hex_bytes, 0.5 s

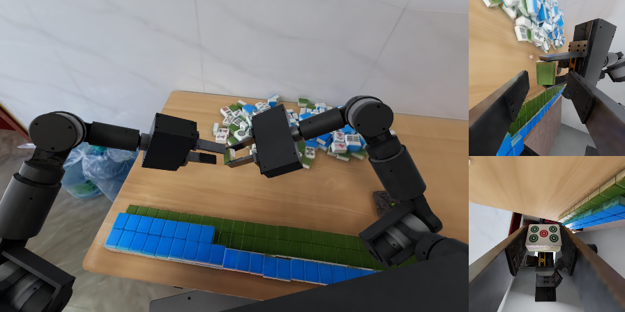R -2 452 346, -87 50 -2, 10 14 -99, 36. L -43 434 339, 88 44 15, 46 -88 -8, 45. Base. Head -12 52. Camera 589, 1 79 61, 100 -1 0

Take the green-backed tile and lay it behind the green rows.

800800800800800800A187FE7FC98E81D7EF7EC7BB800800800800800
